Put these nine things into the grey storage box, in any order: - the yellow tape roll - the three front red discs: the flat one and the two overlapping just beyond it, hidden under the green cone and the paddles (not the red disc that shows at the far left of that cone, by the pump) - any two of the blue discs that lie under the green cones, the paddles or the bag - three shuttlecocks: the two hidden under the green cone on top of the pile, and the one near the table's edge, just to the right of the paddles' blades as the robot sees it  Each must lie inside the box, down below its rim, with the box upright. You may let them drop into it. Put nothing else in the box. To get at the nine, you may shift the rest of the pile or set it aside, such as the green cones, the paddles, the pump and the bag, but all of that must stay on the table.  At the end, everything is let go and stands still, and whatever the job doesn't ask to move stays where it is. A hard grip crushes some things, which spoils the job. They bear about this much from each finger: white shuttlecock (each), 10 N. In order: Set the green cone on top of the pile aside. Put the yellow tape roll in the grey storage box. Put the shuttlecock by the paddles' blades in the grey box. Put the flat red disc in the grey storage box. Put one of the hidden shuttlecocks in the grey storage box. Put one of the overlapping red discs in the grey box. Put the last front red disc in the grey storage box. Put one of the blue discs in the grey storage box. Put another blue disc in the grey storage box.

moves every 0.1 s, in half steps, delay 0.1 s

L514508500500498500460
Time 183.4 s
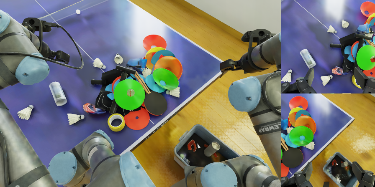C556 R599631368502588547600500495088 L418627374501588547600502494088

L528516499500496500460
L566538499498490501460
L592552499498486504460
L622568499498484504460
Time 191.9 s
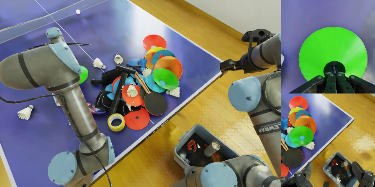C556 R599632368502588547600500495087 L386721441500600500548500588000

R471518495497494499460 L500470500
R432542489493488497460 L500434500
R405560484491482496476 L498412501
R377578481485478495491 L498396501500500500540
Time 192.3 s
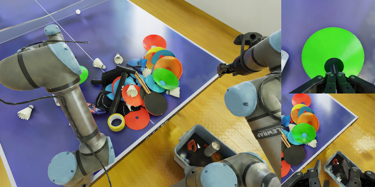C556 R589638366501590544600498502046 L386712440500600500548500588000

R371584479484476493500 L498398501500500500540
R363586477482474495500 L500396500500500500540
R363586477484474493500 L500398500501500502540
R363586477482474495500 L500418500501500502540
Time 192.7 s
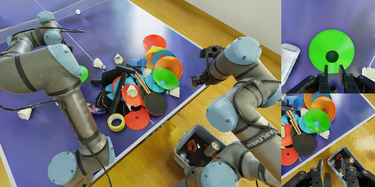C556 R565653363497594534598496518045 L386694440500600499548501588039

R361588478484474493500 L498440501500500500540
R361588478482474495500 L498470501500500500537
R363588477485474495500 L498486501500500500525
R363586477485476495500 L500498500500500500512
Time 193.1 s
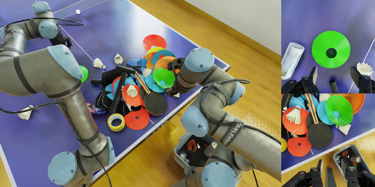C556 R539669359496597523594495534045 L386687441500600499548501588087

R363586477485474495500
R363586477484474493500
R363586477482474495500
R363584477484476493500
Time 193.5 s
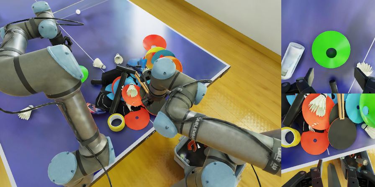C556 R511687354497599512586497551045 L386686441500600499548501588088

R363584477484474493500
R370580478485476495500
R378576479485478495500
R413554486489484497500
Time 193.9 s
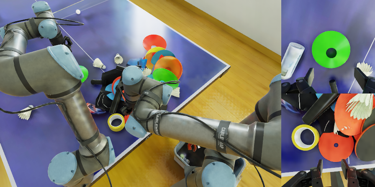C556 R490699351499600503578499562045 L386686441500600499548501588088

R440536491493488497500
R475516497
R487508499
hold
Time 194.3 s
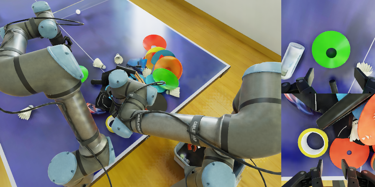C556 R483704349500600500575500566045 L386686441500600499548501588088

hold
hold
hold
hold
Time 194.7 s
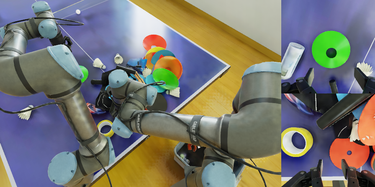C556 R483704349500600500575500566045 L386686441500600499548501588088

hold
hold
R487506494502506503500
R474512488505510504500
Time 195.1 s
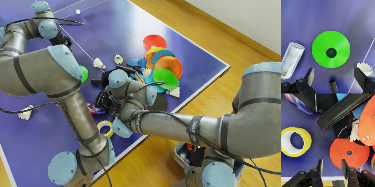C556 R482704349500600500575500566045 L386686441500600499548501588088

R444528474510522505500
R422538466514530508500
R416550463515534509500
R426552469513530509500
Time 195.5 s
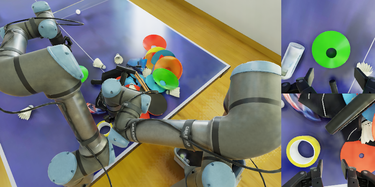C556 R470710344495600508585500552045 L386686441500600499548501588088

R453558482508518505500
R473562495504510502500
R493558504
R496550505
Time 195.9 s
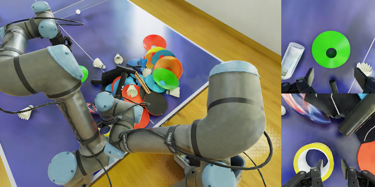C556 R463721342494599512590500544045 L386686441500600499548501588088

R499528503500500500460
R501512502500500500460
R503500501500500500460
R503500501500500500473
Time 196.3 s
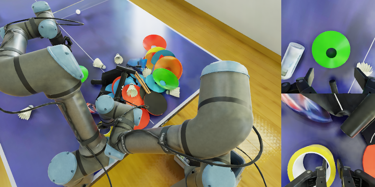C556 R463725343494599512590500544016 L386686441500600499548501588088

R503500501500500500485
R500500500500500500485
R500500500500500500485
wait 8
R503482498
R504464495
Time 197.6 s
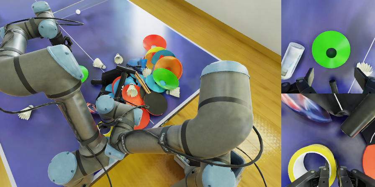C556 R463724343494599512590500544015 L386686441500600499548501588088

R515416493
R522384491
R561378499500502500490
R591402509
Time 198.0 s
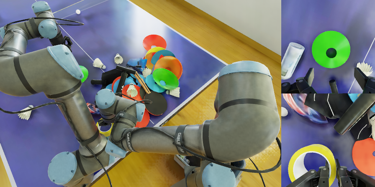C556 R468707341494599512590500544015 L386686441500600499548501588088

R631444524498506501490
R647474531497506499490
R660494537497508499490
R658496538497506499490
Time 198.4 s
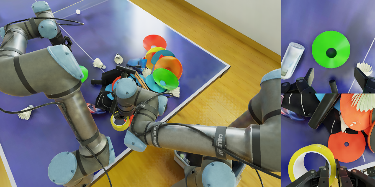C556 R494700347495599511591500541015 L386686441500600499548501588088

R658498538497508499490
R658500538497508499490
R660500537497508499490
R660500537497506499490
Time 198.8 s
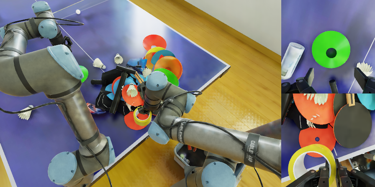C556 R523700354496599510593500536015 L386686441500600499548501588088

R660498537497506499490
R658500538497506499490
R661508531497508499490
R660514525497508499490
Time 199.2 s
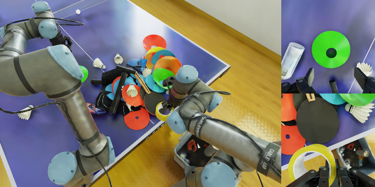C556 R553700361497600508595500532015 L386686441500600499548501588088

R659528513497508499490
R658538507497508499490
R653558491497508499490
R648566483497508499490
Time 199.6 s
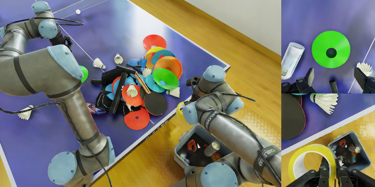C556 R582706362498600506596500527015 L386686441500600499548501588088

R636582469497506499490
R631588460497506499490
R623598451497508499490
R619600449497508499490
